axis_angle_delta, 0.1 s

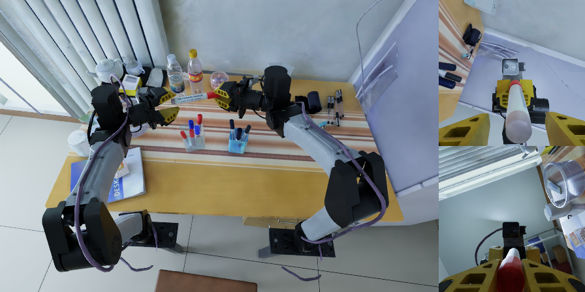R 373 40 285, 29 94 -18, -33 -8 -94, 16. L 335 167 286, 55 -82 -11, 34 10 94, 43. Camera -91 18 826, 47 1 -88, 5 -100 1

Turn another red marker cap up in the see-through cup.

right position: 0.0 -0.6 -0.2; rotation: -0.93 -0.36 0.02 2.5; gripper: 1.1
left position: -0.4 3.0 -0.1; rotation: 0.23 -0.01 0.97 1.7; gripper: 4.4
